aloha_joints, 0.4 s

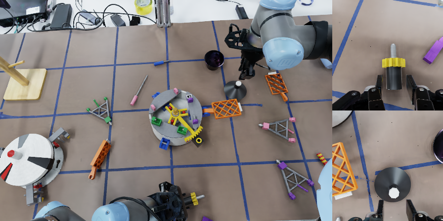R joints 86 -70 94 -116 -90 -85, 615 -277 138, 0 0 -100, 99 -16 0, 35. L joints -123 -99 -154 11 67 39, 192 -34 51, 14 -56 -82, -97 -23 -1, 37. Camera 171 -8 803, 42 2 -91, -4 -100 -4
[-2.147, -1.727, -2.694, 0.188, 1.162, 0.676, 0.43, 1.506, -1.214, 1.645, -2.032, -1.563, -1.482, 0.40]

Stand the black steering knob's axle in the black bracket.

[-2.149, -1.739, -2.693, 0.199, 1.162, 0.673, 0.42, 1.495, -1.144, 1.701, -2.153, -1.561, -1.509, 0.40]
